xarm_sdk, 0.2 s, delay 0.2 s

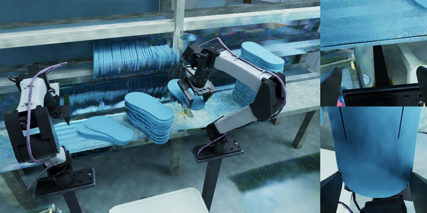R 138 -254 181, 36 7 -93, 22 -98 2, 78. L 182 321 153, 42 -5 -91, -7 -100 2, 86. Camera -607 107 780, 77 -21 -61, -26 -97 0
right.set_servo_cartesian([138.5, -253.6, 181.2, 179.0, -21.5, 12.9])
right.set_gripper_position(758)
left.set_servo_cartesian([182.2, 321.3, 153.3, 178.6, -24.8, -3.2])
left.set_gripper_position(840)

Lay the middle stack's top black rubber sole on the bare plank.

right.set_servo_cartesian([142.4, -294.3, 155.9, 179.5, -22.2, 11.0])
right.set_gripper_position(489)
left.set_servo_cartesian([170.5, 272.0, 163.2, 178.3, -19.2, 2.5])
left.set_gripper_position(845)
